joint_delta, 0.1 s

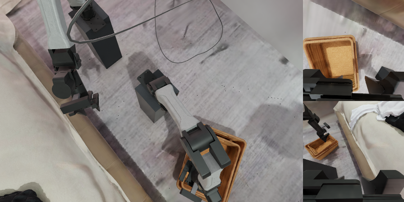R joints 53 111 68 -2 -12 -10, 268 147 476, 26 68 -68, 93 -38 -2, 55. L joints 76 151 88 -28 7 55, 79 632 243, 11 -3 -99, 35 -93 7, 74. Camera 172 411 1252, -15 -17 -97, -75 66 0

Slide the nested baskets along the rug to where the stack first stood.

R500500500500500500499 L510434487481463496500
